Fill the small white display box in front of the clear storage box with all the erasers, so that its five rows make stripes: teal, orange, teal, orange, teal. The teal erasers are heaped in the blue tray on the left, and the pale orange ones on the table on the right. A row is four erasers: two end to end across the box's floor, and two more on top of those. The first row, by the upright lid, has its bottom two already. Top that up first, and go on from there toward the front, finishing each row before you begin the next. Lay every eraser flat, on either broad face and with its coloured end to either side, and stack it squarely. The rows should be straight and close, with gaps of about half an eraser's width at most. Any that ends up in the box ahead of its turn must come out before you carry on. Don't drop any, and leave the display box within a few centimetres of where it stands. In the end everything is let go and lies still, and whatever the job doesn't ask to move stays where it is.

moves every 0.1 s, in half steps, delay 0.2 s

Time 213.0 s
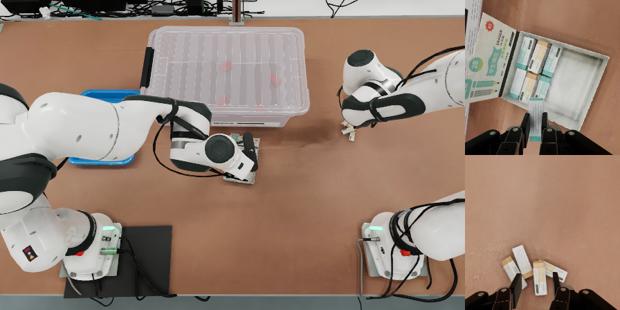C570 R615744374533594491516485403042e623596301 L493739334504597526516525404018e405599291

L530512512504520504490
L526512510502520506490
L524514510502522506490
L524514508504522506490
L520510508504518504490
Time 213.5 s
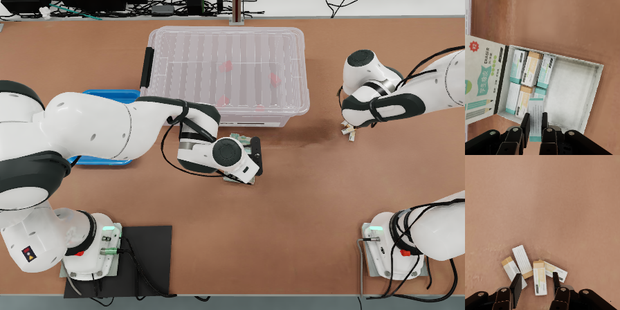C570 R615744374533594491516485403042e623596302 L498742334504596526507526404018e409602293

L516512506502516504490
L514514508502514504490
L512512510502514504490
L512508510502510502490
L512504510502508502490
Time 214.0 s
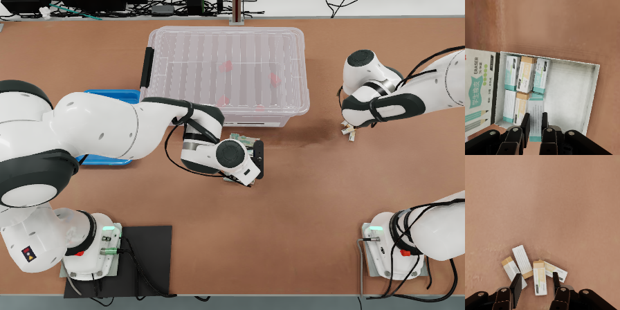C570 R615744374533594491516485403042e623596302 L499744334504596526499527404018e411603295

L512500510502508500490
L510498510502506500490
L510498508502506500490
L508500508
L506502506
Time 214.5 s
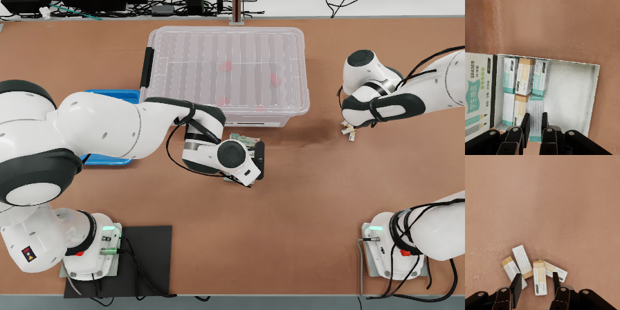C570 R615744374533594491516485403042e623596302 L500745334504596527496527404018e412604295

L502502504
hold
hold
hold
hold
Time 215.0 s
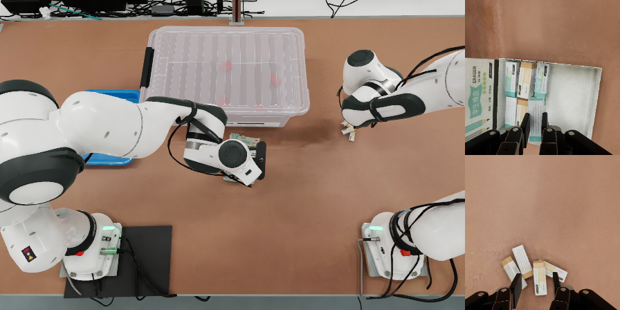C570 R615744374533594491516485403042e623596302 L501745335504596527495527404018e412605296

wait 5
L500504498500502500490
L500510502500504498490
L500518504500506498490
L500524504500508498490
L498528506500508498490
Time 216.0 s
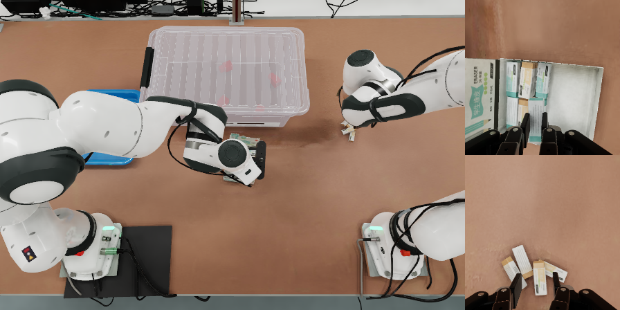C570 R615744374533594491516485403042e623596302 L501745336505596528493528404018e412605296

L496530506500508498490
L494528508500506500490
L492526506500506500490
L490522506500504502490
L488518506500504504490
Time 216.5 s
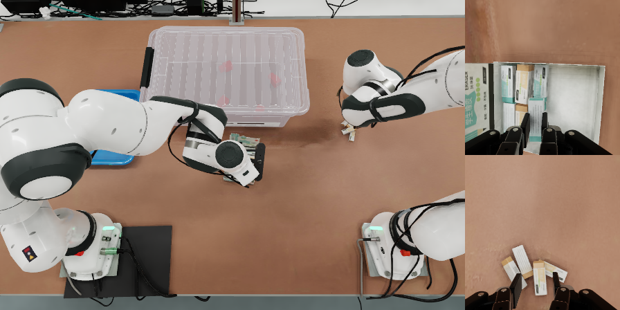C570 R615744374533594491516485403042e623596302 L501749336507596527489528405018e414606298

L484514508
L484510510500500506490
L484508508500498506490
L482506508500498506490
L482506506500496506490
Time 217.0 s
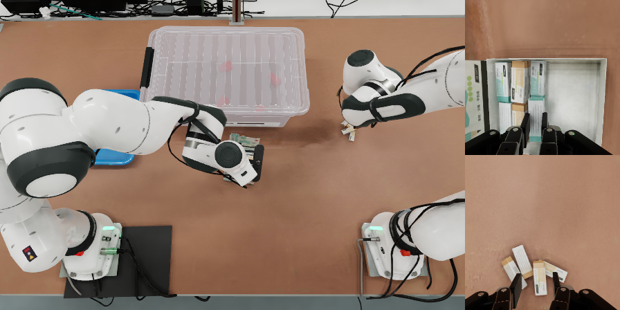C570 R615744374533594491516485403042e623596302 L500751337507596527486528405018e414607299

L482506504500496506490
L482504502500496506490
L484504502500496506490
L484504502500496506490
L486504502500496506490
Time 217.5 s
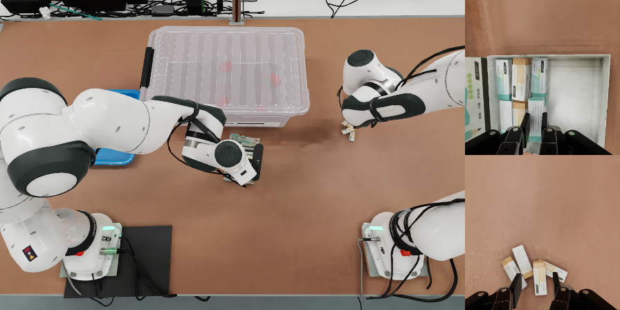C570 R615744374533594491516485403042e623596302 L499752338506596527486528405018e414607299

L486504500500496506490
L490502500
L494502498
hold
hold
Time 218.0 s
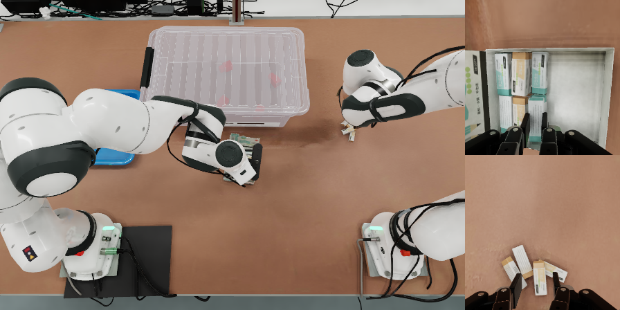C570 R615744374533594491516485403042e623596302 L498752338503596527487528405018e414607299

hold
hold
hold
hold
hold
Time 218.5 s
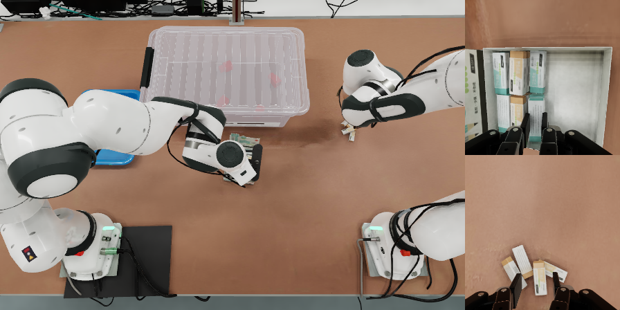C570 R615744374533594491516485403042e623596302 L497753337503596527487527405018e415607299

L502498502500500498514
hold
hold
L502498500500500498495
L502486496500500498490
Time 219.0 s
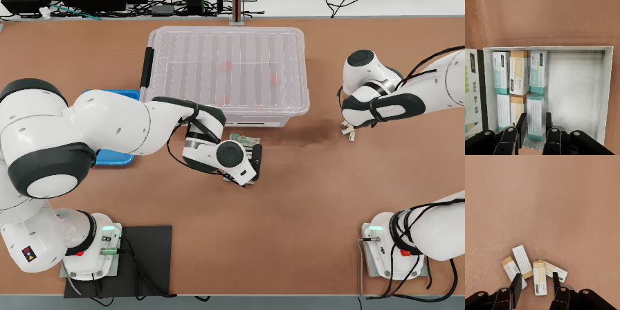C570 R615744374533594491516485403042e623596302 L497753338502596527487527405029e415607299

L502476494500500498491
L498442490
L492412484496500500500
L460412484492496500500
L424424486488494502500
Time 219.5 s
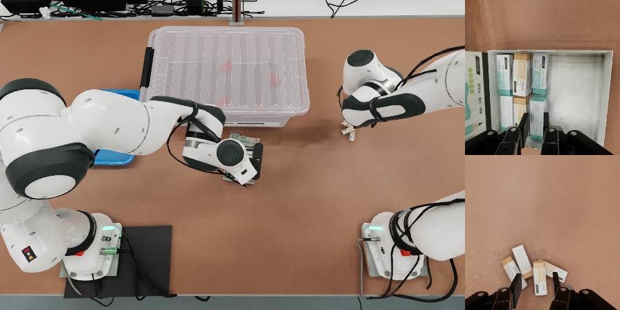C570 R615744374533594491516485403042e623596302 L498750338503596526488527404022e413606298

L392444490486492502500
L400468492490494502500
L398478492490492502500
L400482488488490500500
L396482484486488498500
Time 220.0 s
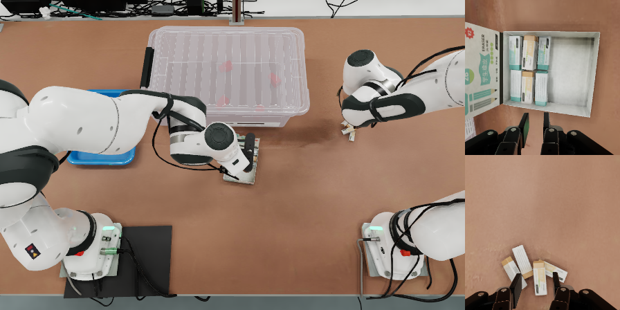C570 R615744374533594491516485403042e623596302 L489739337502598519491519402022e403599293

L412482490490490498500
L408478492490490498500
L406476490490490498500
L396476490488488498500
L410478492492490500500
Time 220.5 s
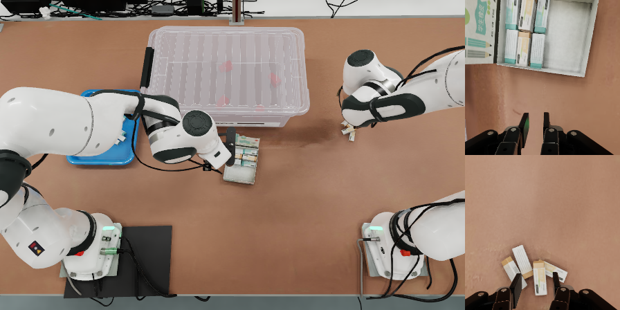C570 R615744374533594491516485403042e623596302 L474738336500600510499510400022e395595289

L404478494494490502520
L400478494492490502520
L390478496492488502518
L404480500494490502505
L400480504498488502500
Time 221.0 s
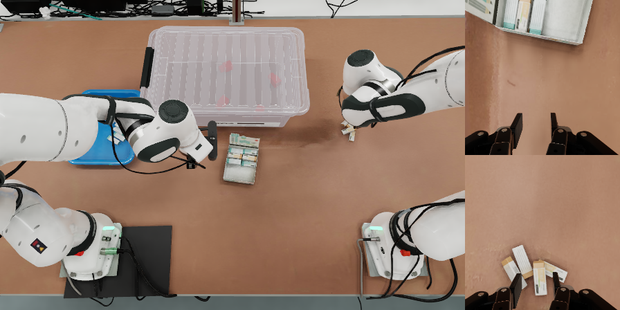C570 R615744374533594491516485403042e623596302 L460736335501600502505502400040e387592282

L398482506500488502500
L390482508502486502500
L406484506502490502500
L404484510502490502500
L402484512502488502500
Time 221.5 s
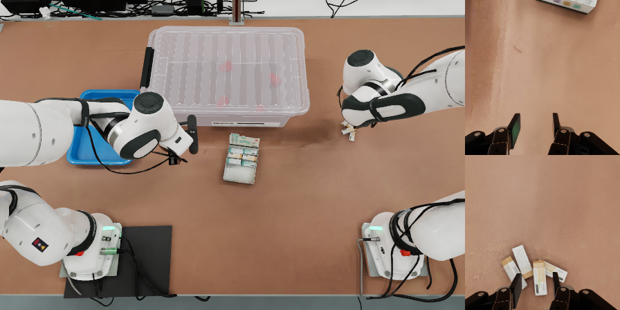C570 R615744374533594491516485403042e623596302 L445734338500600499513499401042e380590276

L394486518502486502500
L410488514502488500500
L408488518502488500500
L406490524502488502500
L398490530502488502500
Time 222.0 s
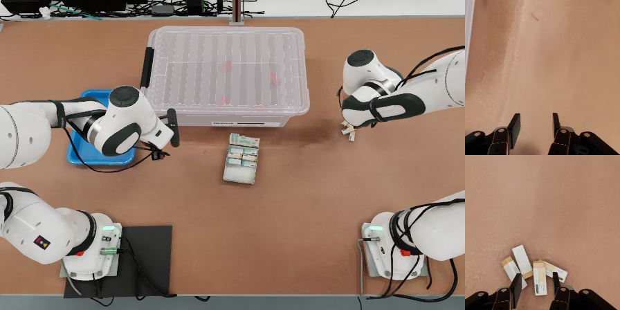C570 R615744374533594491516485403042e623596302 L430733341500600499520499402042e374589272

L414492524502490502500
L412494530502490502500
L410496534504490504500
L402496542504490504500
L416496534504492504500
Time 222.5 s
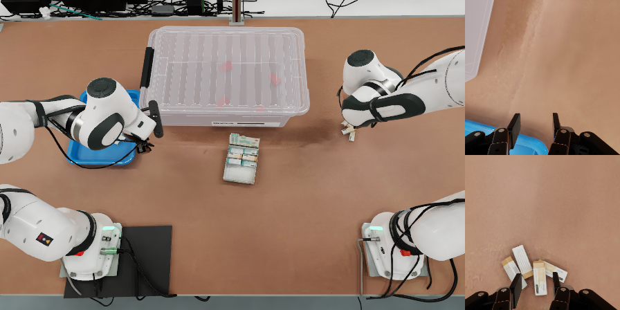C570 R615744374533594491516485403042e623596302 L417733347502600498528498404042e371589270

L418500540504492504500
L420502546504490504500
L416504556504490504500
L430506552502492504500
L430512560502490504500
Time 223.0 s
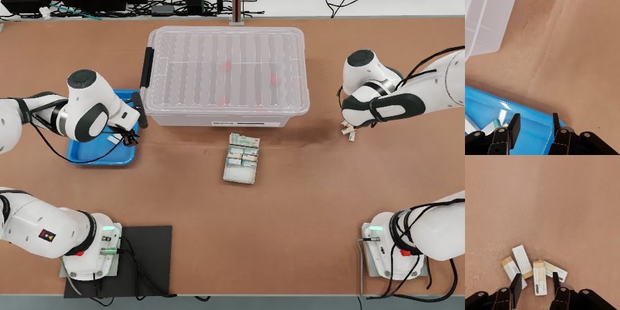C570 R615744374533594491516485403042e623596302 L404733354502600499535498406042e370589271

L428518566502490506500
L426522570502488506500
L420526576500486506500
L416528578500484506500
L432524564500488506500
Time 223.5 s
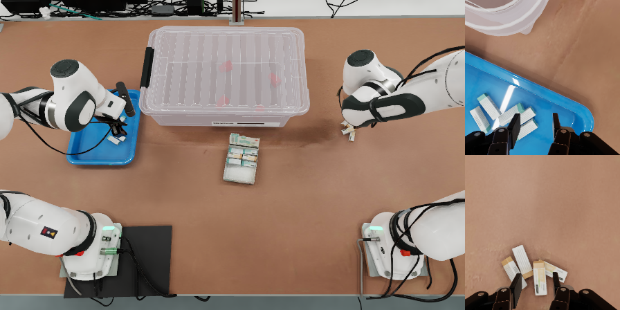C570 R615744374533594491516485403042e623596302 L392733363502600500543499410042e370589275

L436526562500486504500
L438526560500484504500
L438526560500482502500
L440526558500480502500
L446528554500478502500
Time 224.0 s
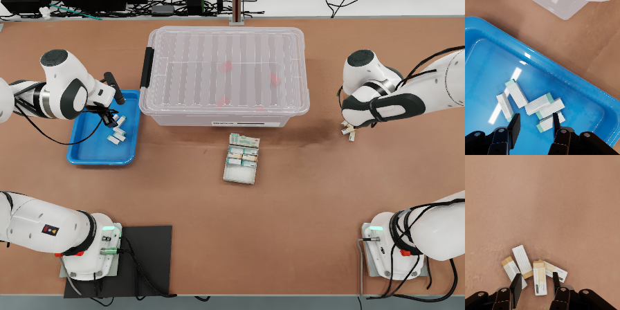C570 R615744374533594491516485403042e623596302 L381736373502600499551499414042e371591285

L452528548500478502500
L466524536500482502500
L472524530500482500500
L476522528500480500500
L478520524500482502500
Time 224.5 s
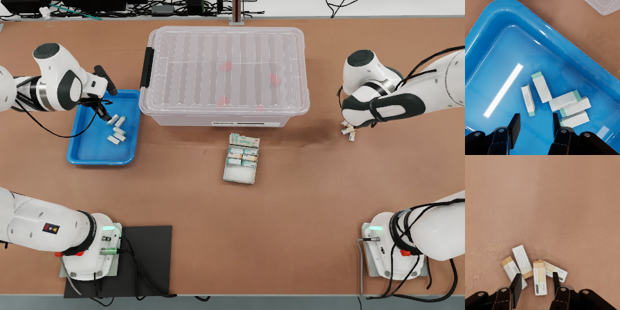C570 R615744374533594491516485403042e623596302 L373738381502600499560498420042e372592293

L478520522500482502500
L480522520500482502500
L480524520500480502500
L482526516500482502500
L484528514502484502500
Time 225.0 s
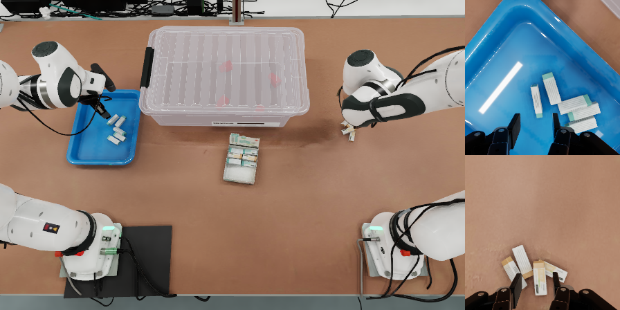C570 R615744374533594491516485403042e623596302 L370740383502600499567497426042e372594297

L486526512502488502500
L488520510502490502500
L490514508500492502500
L492510508500494502500
L492508508500494502500
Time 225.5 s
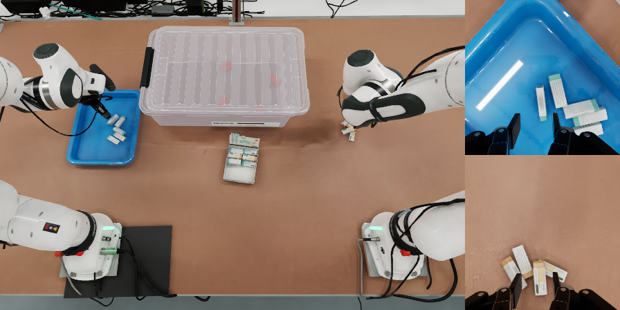C570 R615744374533594491516485403042e623596302 L369743384502600499571498429042e373595300

L492508506500494502500
L492510506
L494508504
L498506504
hold
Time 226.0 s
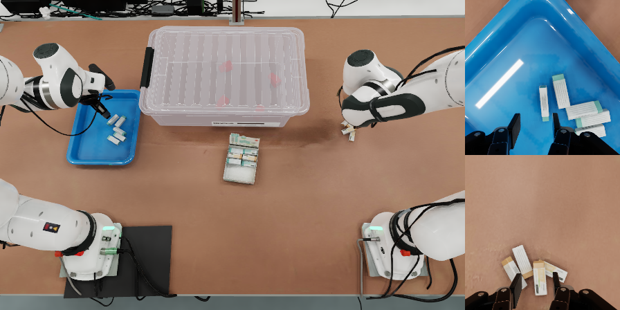C570 R615744374533594491516485403042e623596302 L368744385502600499572498431042e373595301

hold
L502498500
L500496498
L498496498
L498496498
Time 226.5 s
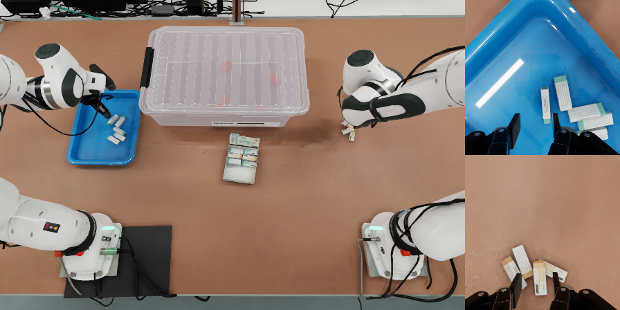C570 R615744374533594491516485403042e623596302 L368745386502600499573498431042e373596302

L498496498
L500496498
L500496498
L500496498
L500508496500496500500
L500518496500492500500
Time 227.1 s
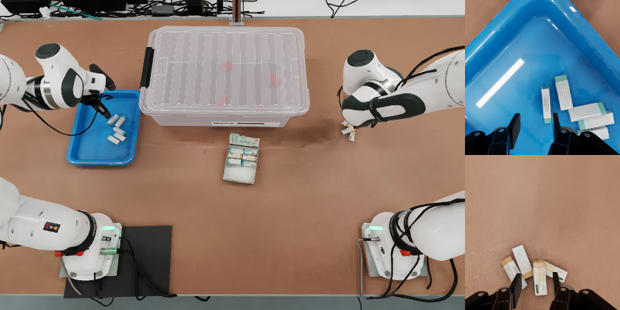C570 R615744374533594491516485403042e623596302 L368745386501600499573498431042e373596302

L500524496500490500500
L500530494500492500500
L500534494498492500500
L500534492498492500500
L502530494498494500500
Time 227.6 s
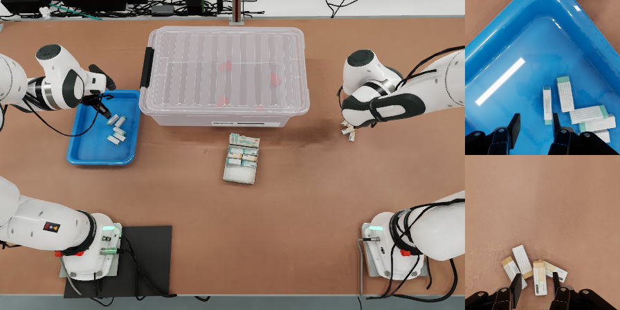C570 R615744374533594491516485403042e623596302 L368746386501600499575499434042e373596303

L502528496
L502528498500496500500
L502522498
L504518498
L504514498
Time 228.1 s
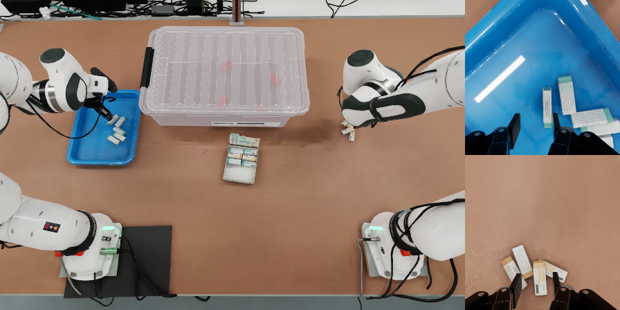C570 R615744374533594491516485403042e623596302 L367749385500600499577499436042e374597306

L504512498
L504510498
L504510498
L504510498
L504508498
L504506498
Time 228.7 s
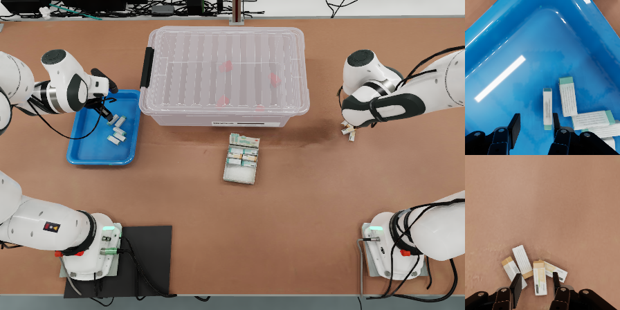C570 R615744374533594491516485403042e623596302 L367751385500600499577500436042e374598307

hold
hold
hold
hold
hold
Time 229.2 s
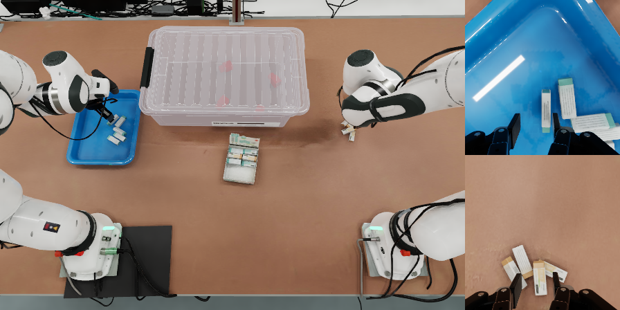C570 R615744374533594491516485403042e623596302 L368752385500600499578499437042e374598308

hold
L496498500
L496498500
L496498500
L496498500
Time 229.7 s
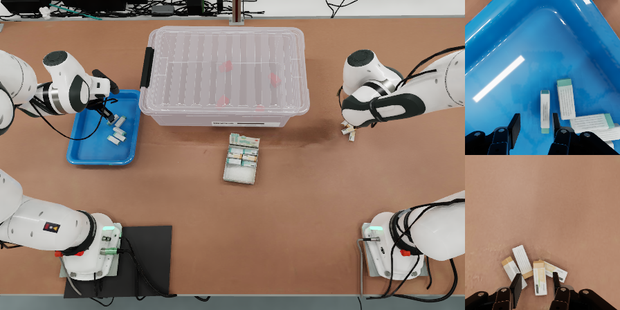C570 R615744374533594491516485403042e623596302 L368752385500600499577499437042e374598308

L496502500
L498506500
L498510500
L498514500
L498520498
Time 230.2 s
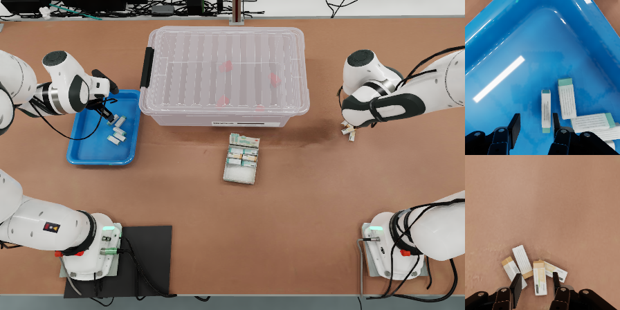C570 R615744374533594491516485403042e623596302 L368752385500600499577499437042e374598308

L498522498
L498520498
L500516498
L502510500
L502508500
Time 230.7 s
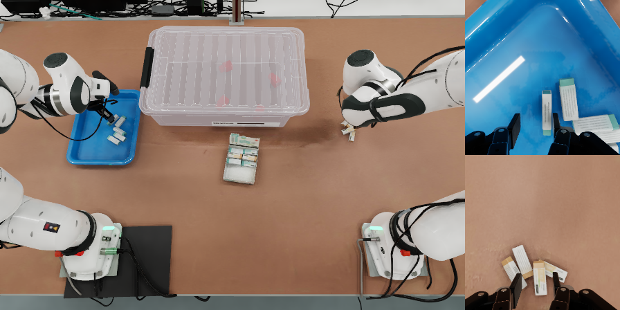C570 R615744374533594491516485403042e623596302 L367754385500600499577499437042e375599309

L502506500
L502506500
L502506500
L502504502
hold
hold
